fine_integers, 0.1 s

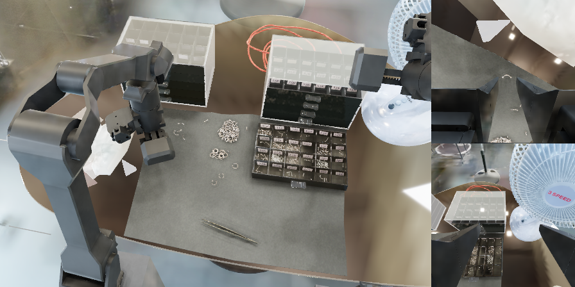R 356 -232 276, 77 -1 -64, -1 -100 0, 85. L 309 208 26, -3 0 -100, 89 46 -3, 25. Camera -119 -1 702, 55 9 -83, 16 -99 0
35562,-23216,27629,28406,-87,13345,8509,30892,20795,2586,-16155,-26585,212,2535

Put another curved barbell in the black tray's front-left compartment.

35561,-23212,27640,28410,-96,13351,8513,30823,20777,1351,-16210,-26547,213,2547
